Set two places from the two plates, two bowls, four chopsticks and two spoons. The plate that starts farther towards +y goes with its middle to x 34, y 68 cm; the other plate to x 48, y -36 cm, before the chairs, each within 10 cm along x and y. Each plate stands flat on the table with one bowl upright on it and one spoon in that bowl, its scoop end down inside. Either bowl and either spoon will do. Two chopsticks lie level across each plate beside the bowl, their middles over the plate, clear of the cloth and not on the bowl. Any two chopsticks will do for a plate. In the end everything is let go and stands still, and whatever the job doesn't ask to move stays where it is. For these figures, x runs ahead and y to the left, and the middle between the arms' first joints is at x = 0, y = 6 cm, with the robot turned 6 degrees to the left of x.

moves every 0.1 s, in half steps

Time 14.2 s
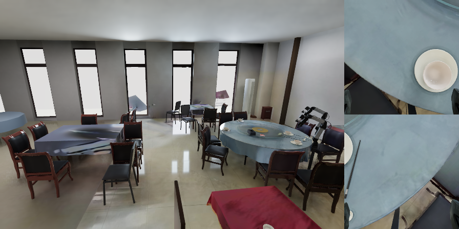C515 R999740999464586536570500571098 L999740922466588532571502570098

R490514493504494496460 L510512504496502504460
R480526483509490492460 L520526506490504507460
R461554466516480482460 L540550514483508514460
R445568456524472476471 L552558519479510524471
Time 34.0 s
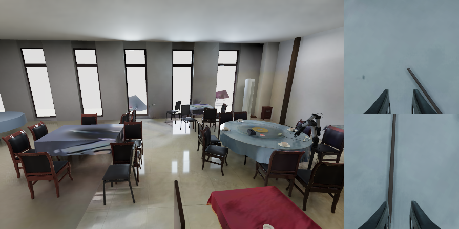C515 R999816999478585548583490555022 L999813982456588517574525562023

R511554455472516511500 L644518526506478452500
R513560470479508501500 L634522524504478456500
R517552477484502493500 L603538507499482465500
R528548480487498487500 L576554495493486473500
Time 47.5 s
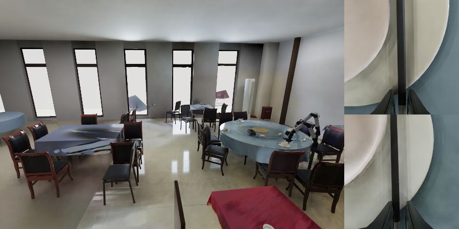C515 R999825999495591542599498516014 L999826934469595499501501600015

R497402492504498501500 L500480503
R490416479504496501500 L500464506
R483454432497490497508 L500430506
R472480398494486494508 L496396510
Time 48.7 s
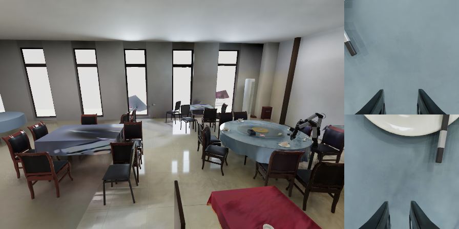C515 R999815999490593534595499531021 L999812947475596511548503588033

R504486513507506501500 L643492575507582496500
R501490510506504500500 L645494573506582494500
R499494507 L647494574506582494500
R499498504 L650494571504580493500
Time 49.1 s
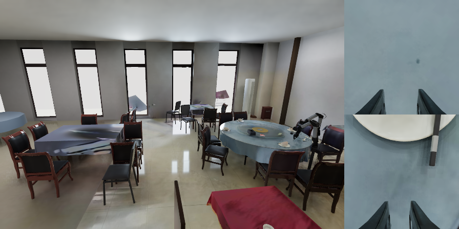C515 R999813999491592537596498528021 L999813958483597520580502559033

R496498501 L650494568504580493500
R496498501 L650496568503580492500
R496498501 L648496573501580493500
R496498501 L651500573500580492500
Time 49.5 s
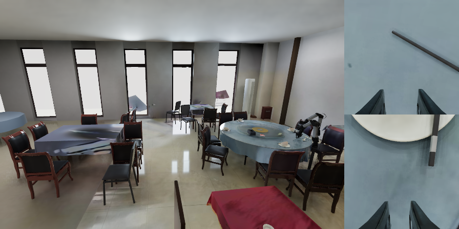C515 R999813999491592538596498528021 L999813969494597525598500522033

R494498500 L654500567497582492500
R496498501 L654502561494582491500
L654502558493582493500
L654502556492582494500
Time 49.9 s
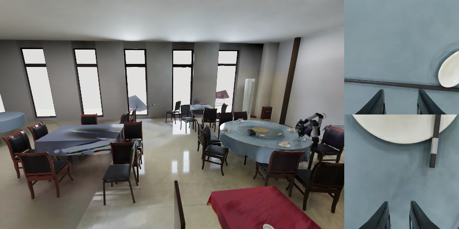C515 R999813999491592538596498528021 L999813982506597525598499480033

L654502550490584496500
L653504546490584496500
L647506537489582497500
L640508530486580497500
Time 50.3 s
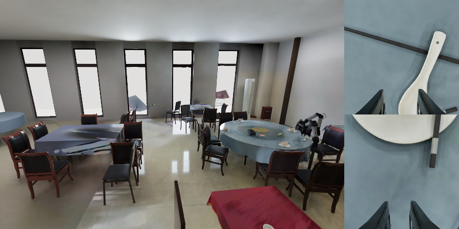C515 R999813999491592538596498528021 L999813994515597520582500443033

L609522516486564497500
L582536503486552497500
L542548483484532499500
L524552482486520497500
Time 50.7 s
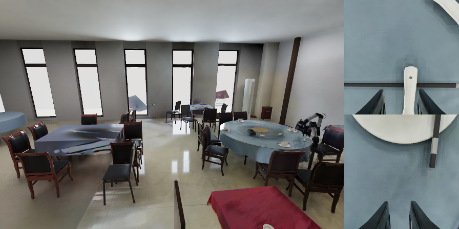C515 R999813999491592538596498528021 L999818998517598513567498426033

L514536483490510496500
L516518487493508496500
L516508490494506494500
L517508492494506494500
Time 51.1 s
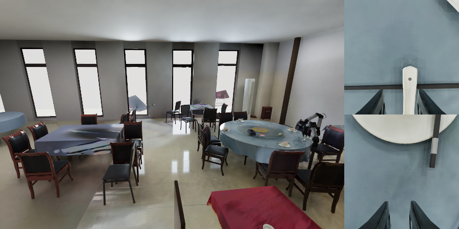C515 R999813999491592538596498528021 L999820997517598512565498424033

L517508492494504494500
L517508492494504494500
L514506492494504494500
L511504494496504496500
